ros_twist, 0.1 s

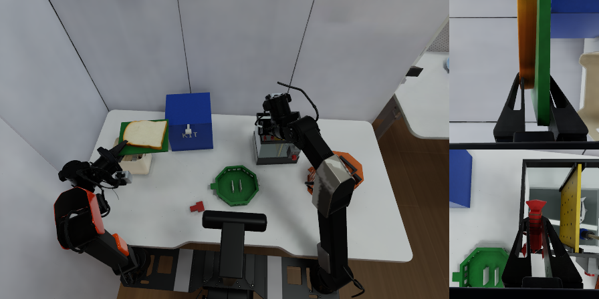R 433 -112 214, 67 17 -72, 16 -98 -8, 13. L 327 355 205, 87 -50 0, 0 -1 -100, 18. Camera -150 5 933, 55 3 -84, 6 -100 0

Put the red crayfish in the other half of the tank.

right_twist: {linear: {x: 0.114, y: -0.030, z: -0.066}, angular: {x: -0.24, y: -0.20, z: -0.13}}
right_gripper: {position: 0.000}
left_twist: {linear: {x: 0.000, y: 0.000, z: 0.000}, angular: {x: 0.00, y: 0.00, z: 0.00}}
left_gripper: {position: 0.000}
